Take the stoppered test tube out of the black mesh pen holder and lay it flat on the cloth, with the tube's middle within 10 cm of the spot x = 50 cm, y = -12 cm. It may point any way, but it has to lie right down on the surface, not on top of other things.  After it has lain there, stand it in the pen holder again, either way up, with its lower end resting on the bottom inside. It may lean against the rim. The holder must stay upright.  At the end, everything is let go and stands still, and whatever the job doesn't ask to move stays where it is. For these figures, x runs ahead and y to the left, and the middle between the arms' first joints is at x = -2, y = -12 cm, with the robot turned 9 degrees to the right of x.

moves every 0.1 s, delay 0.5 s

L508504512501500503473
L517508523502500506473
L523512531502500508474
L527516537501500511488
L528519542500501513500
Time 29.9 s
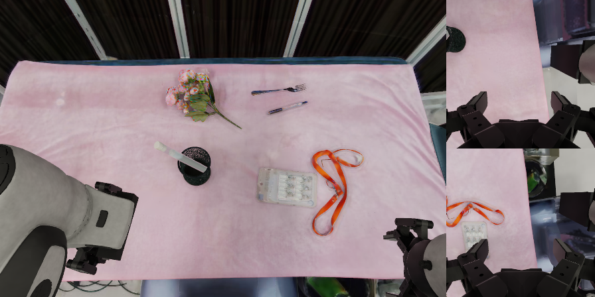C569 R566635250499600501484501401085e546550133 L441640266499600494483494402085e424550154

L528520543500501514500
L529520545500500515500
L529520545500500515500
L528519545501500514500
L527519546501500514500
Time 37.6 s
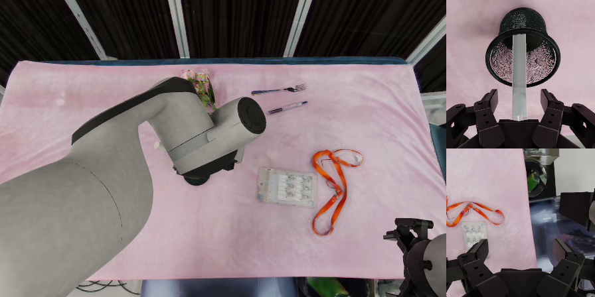C569 R566635250499600501484501401085e546550133 L463681319448585508484500401058e443557232

L499497499500500500460
L499497499500500500460
L499497499500500500471
L499498499500500500481
L499498499500500500481
L499498499500500500481
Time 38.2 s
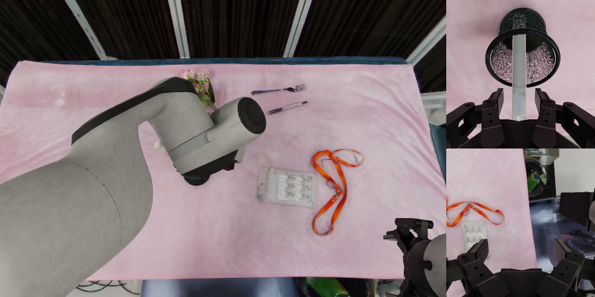C569 R566635250499600501484501401085e546550133 L463681319448585508484500401029e442557232

L499498499
L499498499
L499498499
L499498500
L496484501500501500490
L493470502500502499490
L488458507498509496490
L483451510497515492490
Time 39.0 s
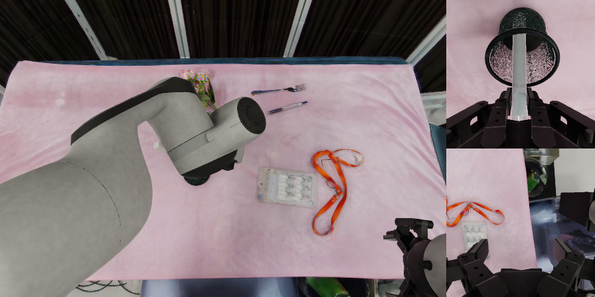C569 R566635250499600501484501401085e546550133 L462681319448585508484500401020e442557231

L483456512495520489490
L484464512494522487490
L489475512493522487490
L494482513492523487490
L500487515491523487490
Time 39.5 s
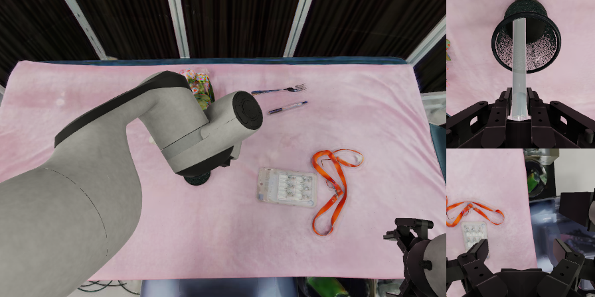C569 R566635250499600501484501401085e546550133 L460672322450586512477501403020e440554227

L504489516491523487490
L508490516491523487490
L511490517491523488490
L516491516490524488490
L520493515490524489490
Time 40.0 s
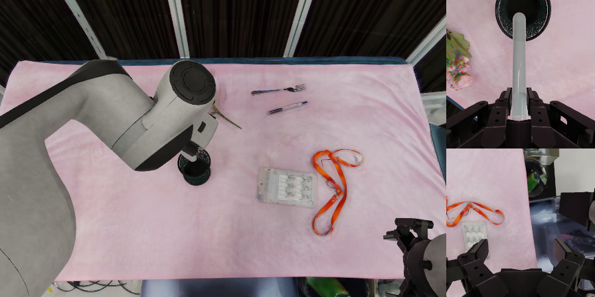C569 R566635250499600501484501401085e546550133 L454659328468593518450500413020e435549217

L526499512488524489490
L530505509487524490490
L534512508485524490490
L537517508485524490490
L540522507484524491490
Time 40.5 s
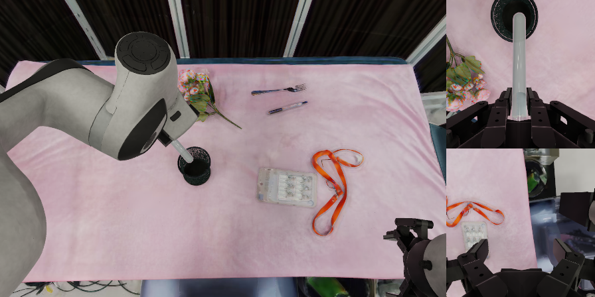C569 R566635250499600501484501401085e546550133 L455655332485598515427499432020e433548217

L542524506484524491490
L544526504483524491490
L546527503483523492490
L547529501483523493490
L549530499483523493490
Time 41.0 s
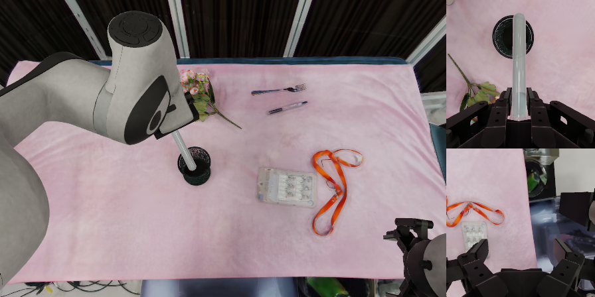C569 R566635250499600501484501401085e546550133 L463657331495600504409497458020e433551222

L549532496483523494490
L548534494483523496490
L537527497487518497490
L534529497488517499490
L532531496488518500490
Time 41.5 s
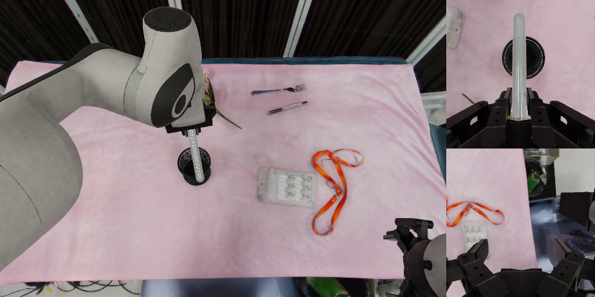C569 R566635250499600501484501401085e546550133 L476665328498599487401497486020e434557233

L529528496489517500490
L530534494489516500490
L530538492490516501490
L528541491490515501490
L523534494491512501490
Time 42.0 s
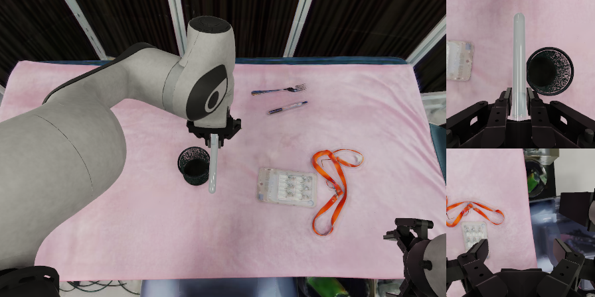C569 R566635250499600501484501401085e546550133 L489675323496596473400499510020e438566244

L518532497493508500490
L512529501495506500490
L508527502496504500490
L507525502497504500490
L507523502498503500490
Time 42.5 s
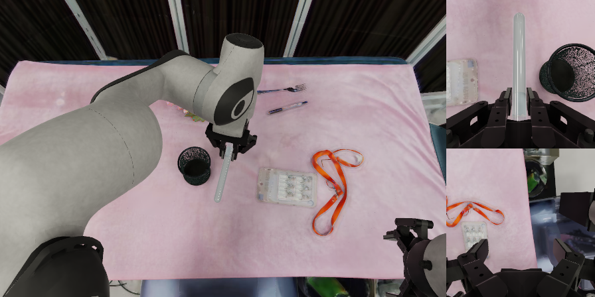C569 R566635250499600501484501401085e546550133 L498686318489593465404499527020e442574250

L508522503498503500490
L508521504498503500490
L508520504499503500490
L508520504499503500490
L508520504
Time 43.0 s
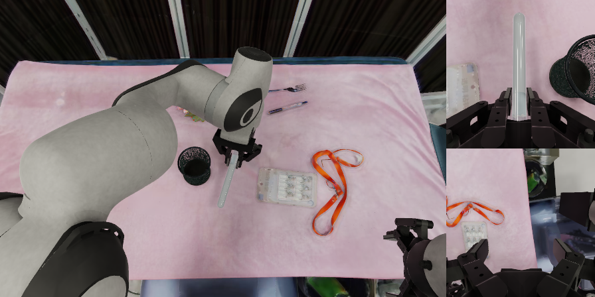C569 R566635250499600501484501401085e546550133 L499693316487592462405499530020e444579254

L507518504
L506516505
L505513506
L505512506
L505511506
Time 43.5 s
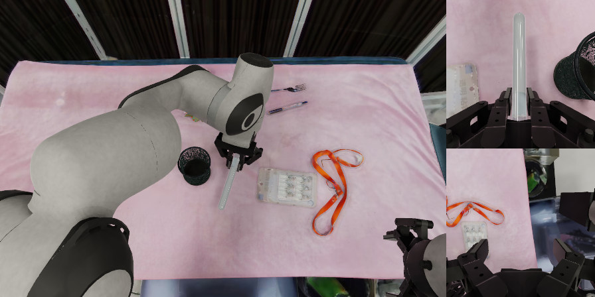C569 R566635250499600501484501401085e546550133 L500696315487592462405500531020e445581255

L505511506
L505511506
L505511506
L505511505
L504508504
L502504502
hold
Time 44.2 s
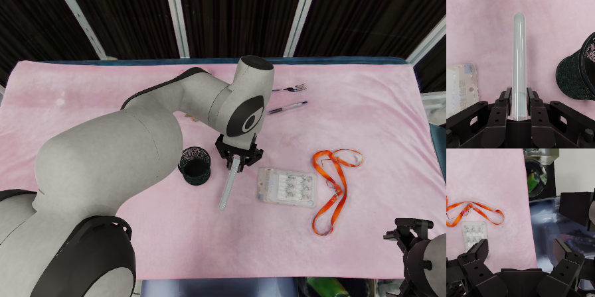C569 R566635250499600501484501401085e546550133 L501697315487592462405500532020e446582255

L499497501
L499497501
L499497500
L498497500
L498498499
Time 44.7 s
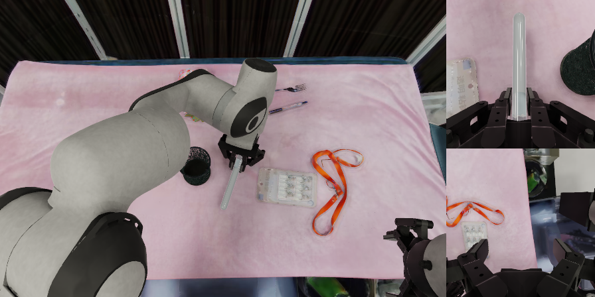C569 R566635250499600501484501401085e546550133 L502701316487591462406500533020e447585256

L498498499
L498498499
L498498499
L499498499
L499503499
L499507499
L499510499
L499511499
L500511500
L501511501
L502511502
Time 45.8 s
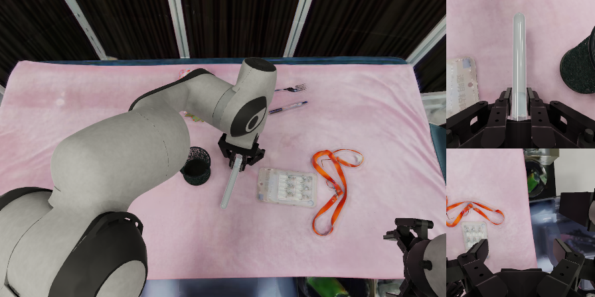C569 R566635250499600501484501401085e546550133 L502701317486591462406500533020e447585257

L502508503
L502505503
L502503503
L502501503
L502501502
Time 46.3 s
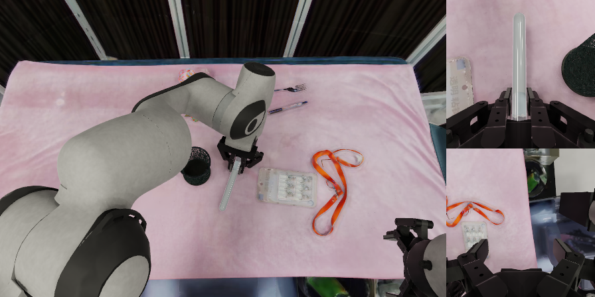C569 R566635250499600501484501401085e546550133 L501705316486591461406499533020e448587257

L502501502
L502501502
L502501502
L502501502
L501501502
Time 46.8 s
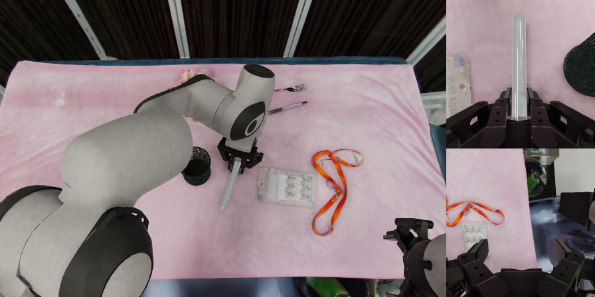C569 R566635250499600501484501401085e546550133 L502706316486591461406500533020e448588258

L501501502
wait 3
L501500501500500499538
L501500500500500500538
L501499500500500500538
L501499500500500500530
L503477509500500500518
L506455518500500500507
L505457516
L504467509
L503481499
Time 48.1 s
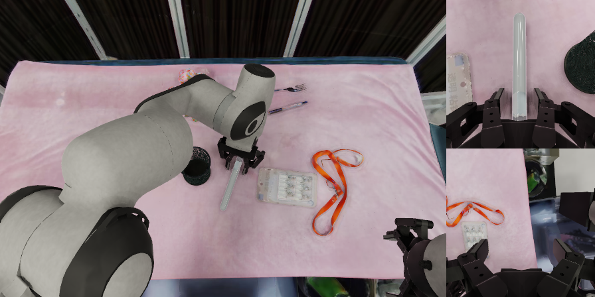C569 R566635250499600501484501401085e546550133 L502706317486591462406500533052e448588258

L501492492497499500500
L500496490497499500500
L500496492497499499500
L500496493
L500496493
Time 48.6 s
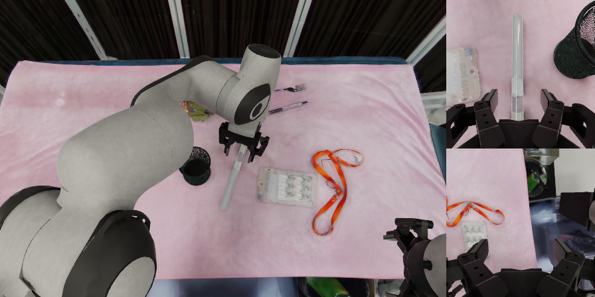C569 R566635250499600501484501401085e546550133 L504696324486592464406499534058e449587257

L501496494
L501496494
L501496494
L501496494
L501496494
L501496494
L501496496
L500497497
L499497498
L499497498
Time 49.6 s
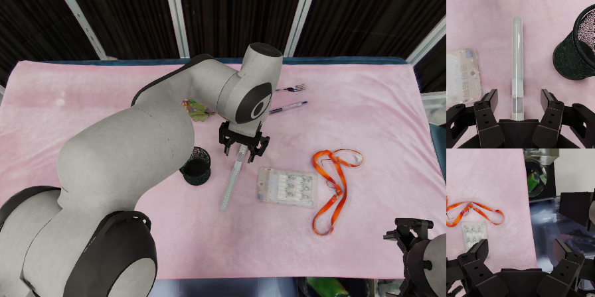C569 R566635250499600501484501401085e546550133 L503696322485592463406499534058e449587257

L499497498
L499497498
L499497498
L498497499
L498498499
L499499498
L499500498
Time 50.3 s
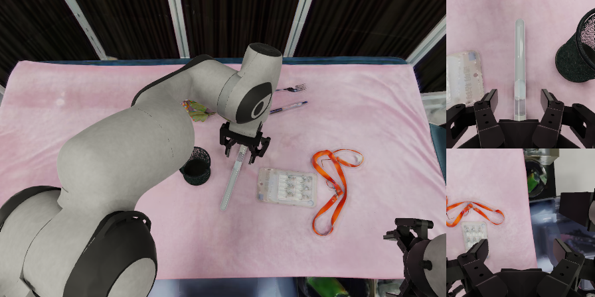C569 R566635250499600501484501401085e546550133 L504696322486591461406500533058e449587257

L499500498
L499500498
L499500498
L499500498
hold
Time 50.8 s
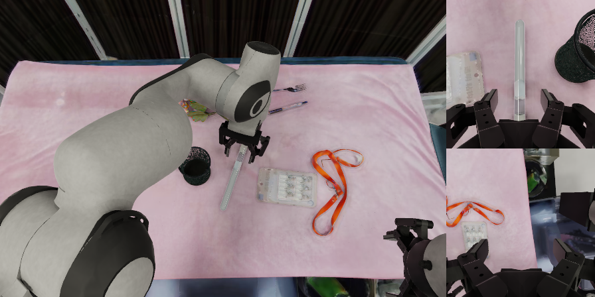C569 R566635250499600501484501401085e546550133 L504695322487591461406500533058e449587257

hold
hold
hold
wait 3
L500511500
L500519500
